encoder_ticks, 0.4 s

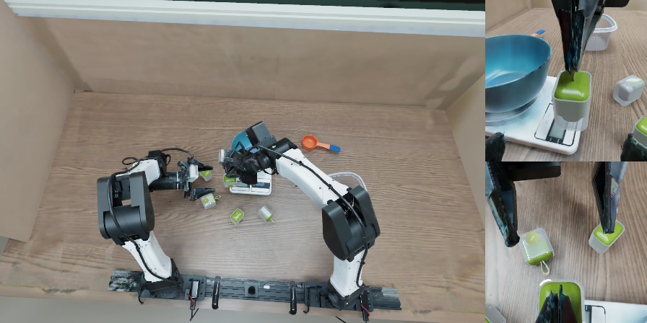R joints 36 114 90 -40 -37 -51, 329 95 153, -7 69 -72, 100 8 -2, 3. L joints 14 112 59 -47 76 101, 324 160 124, 19 -95 -23, -98 -19 -3, 73. Camera -18 32 928, 46 3 -89, 5 -100 0
2453,3345,3067,1595,1627,1468,3,2204,3317,2719,1508,2918,3201,73

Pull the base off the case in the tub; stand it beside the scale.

2453,3345,3067,1594,1627,1468,0,2115,3308,2700,1644,2876,3036,78
